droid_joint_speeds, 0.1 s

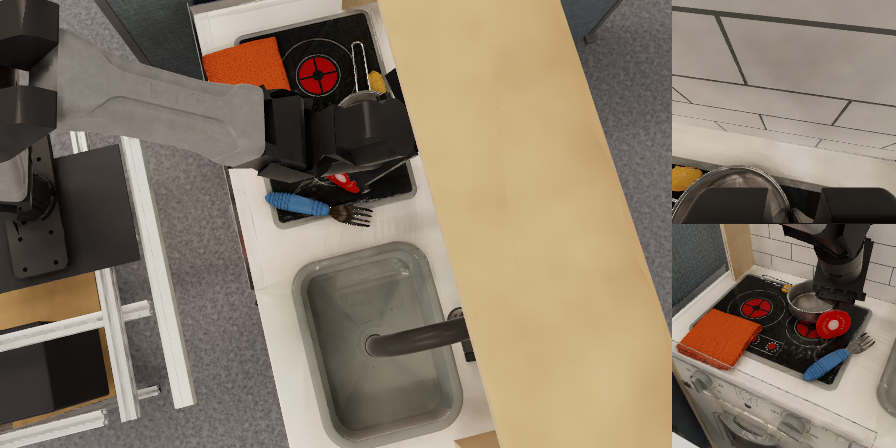R joints -10 113 69 -4 -14 -15, 463 -54 22, 66 13 -74, 17 -98 -2, 6. Camera 350 -251 793, 4 16 -99, 97 -23 0

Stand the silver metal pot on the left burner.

[0.00, 0.00, -0.01, 0.04, 0.00, 0.00, 1.00]
